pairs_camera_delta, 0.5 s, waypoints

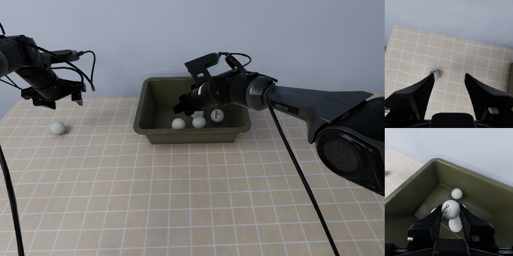R -9 -69 668, -36 7 93, 84 -42 36, 39. L -347 -71 654, -7 33 94, 98 -16 13, 65. Camera 519, -2 -69 -72

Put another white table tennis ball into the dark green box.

R: position x=-50 y=+6 z=+23 rotation rx=+3.2 ry=-3.7 rz=-0.2 grip=-4 | L: position x=-41 y=+21 z=+5 rotation rx=-0.3 ry=-1.8 rz=-2.1 grip=+1
